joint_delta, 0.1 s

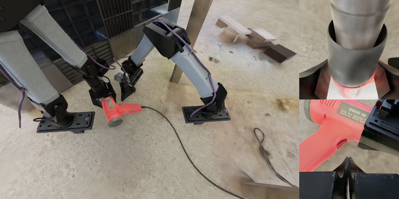R joints 49 149 91 -40 -72 -97, 154 99 34, -75 59 -31, 62 78 -2, 0. L joints -29 103 27 -13 7 -54, 133 177 26, -4 -12 -99, 42 -90 9, 70. Camera -189 -9 572, 52 -8 -85, -8 -100 4

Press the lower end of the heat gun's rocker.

R519500504481509497500 L500500500500500500460
